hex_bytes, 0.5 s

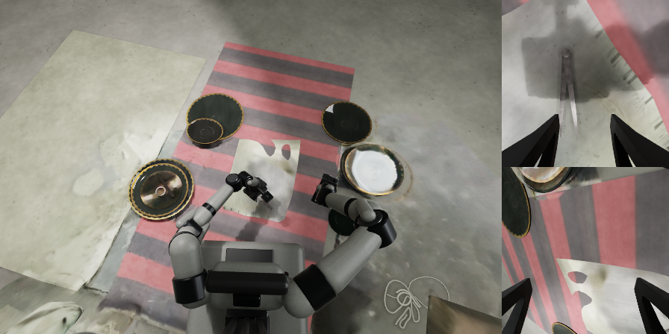R 333 1145 441, 28 79 55, -36 62 -70, 87. L 41 1291 442, 24 94 -24, -73 1 -68, 43. Camera 1389, 0 90 43, 100 0 0

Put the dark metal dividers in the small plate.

80080080080080080005B8DB71A9017F18A67C983B
